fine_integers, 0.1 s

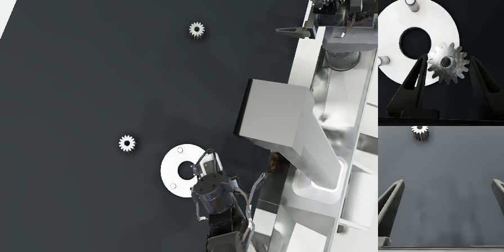R 144 -337 126, 89 -2 -46, -2 -100 1, 94. L 210 88 68, 33 -47 -82, -82 -57 -1, 42. Camera 249 129 905, 5 -16 -99, -96 -29 0
14426,-33695,12645,26724,-210,16156,9360,20991,8792,6840,24433,-12860,7740,4206

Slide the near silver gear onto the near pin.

14426,-33695,12644,26724,-210,16156,9360,20819,9025,5845,24470,-12846,7732,3170
